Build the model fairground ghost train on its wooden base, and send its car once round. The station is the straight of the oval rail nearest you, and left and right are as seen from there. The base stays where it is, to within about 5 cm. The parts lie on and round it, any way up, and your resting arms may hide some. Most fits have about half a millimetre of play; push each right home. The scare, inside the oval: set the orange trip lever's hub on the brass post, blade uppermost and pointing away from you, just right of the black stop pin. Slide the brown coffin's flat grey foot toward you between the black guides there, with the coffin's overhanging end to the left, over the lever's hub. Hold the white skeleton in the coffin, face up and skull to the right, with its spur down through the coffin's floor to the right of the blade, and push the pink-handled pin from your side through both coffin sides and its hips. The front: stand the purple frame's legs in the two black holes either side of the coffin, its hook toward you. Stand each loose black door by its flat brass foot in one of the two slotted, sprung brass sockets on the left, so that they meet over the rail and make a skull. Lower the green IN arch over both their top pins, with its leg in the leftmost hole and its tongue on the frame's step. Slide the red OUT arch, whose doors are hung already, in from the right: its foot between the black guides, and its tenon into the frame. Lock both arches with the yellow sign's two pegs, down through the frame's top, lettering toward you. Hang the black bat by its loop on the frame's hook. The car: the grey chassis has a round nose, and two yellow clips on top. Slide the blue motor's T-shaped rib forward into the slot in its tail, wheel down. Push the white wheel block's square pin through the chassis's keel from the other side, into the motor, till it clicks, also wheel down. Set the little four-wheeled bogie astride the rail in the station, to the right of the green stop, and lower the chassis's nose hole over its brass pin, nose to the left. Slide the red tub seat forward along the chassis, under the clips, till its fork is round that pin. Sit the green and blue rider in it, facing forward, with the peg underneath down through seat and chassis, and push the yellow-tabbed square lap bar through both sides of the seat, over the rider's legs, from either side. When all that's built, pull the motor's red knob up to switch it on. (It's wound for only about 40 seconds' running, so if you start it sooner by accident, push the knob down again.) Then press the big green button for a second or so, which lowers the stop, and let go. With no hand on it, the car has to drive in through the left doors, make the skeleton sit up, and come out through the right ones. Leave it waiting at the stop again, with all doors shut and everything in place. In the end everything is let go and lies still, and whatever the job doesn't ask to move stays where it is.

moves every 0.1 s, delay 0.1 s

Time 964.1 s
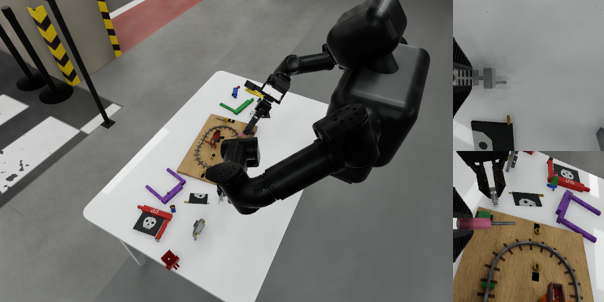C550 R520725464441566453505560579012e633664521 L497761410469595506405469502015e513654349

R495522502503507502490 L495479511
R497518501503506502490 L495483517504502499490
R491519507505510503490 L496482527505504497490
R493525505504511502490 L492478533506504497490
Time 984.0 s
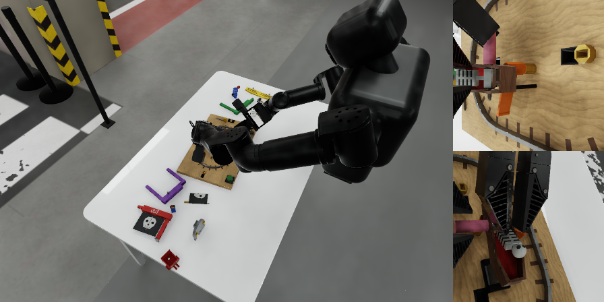C550 R495753477425565490533550580021e622681500 L489748485522572566406498533015e516656384

R509493500
R508494499 L499500499
R509493499 L499500499499501501490
R510494500 L498500499
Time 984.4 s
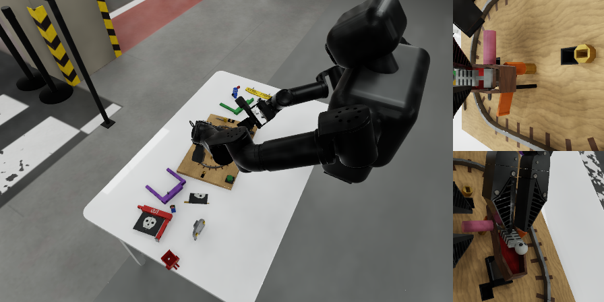C550 R498750478425565490533550580021e626681502 L489748485522572566406498533015e516656384

R506496499
R505497499
R506497499
R507496499
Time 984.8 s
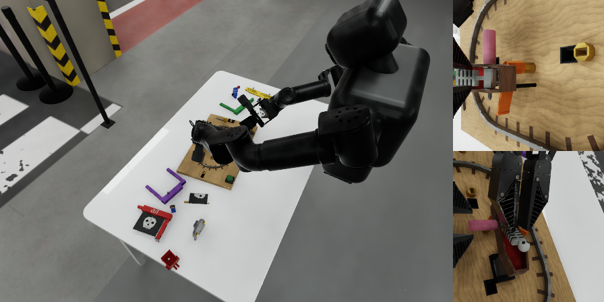C550 R501747478425565490533550580021e629680503 L488748485522573565406498534015e516656384

R507496500
R506495500
R505498500
R502499499
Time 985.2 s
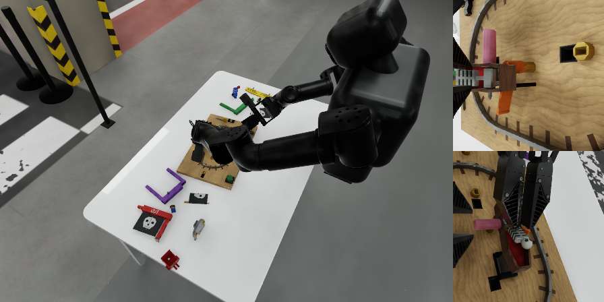C550 R503746478425565490533550580021e631679504 L488748485522573565406498534015e516656384

hold
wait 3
L500500500500500500514
L500500500500500500509
L500500500500500500507
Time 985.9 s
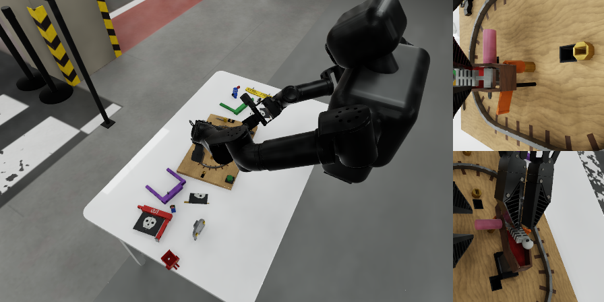C550 R503746478425565490533550580021e631679504 L488748485522573565406498534018e516656384

hold
hold
hold
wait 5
R504498506501500498522
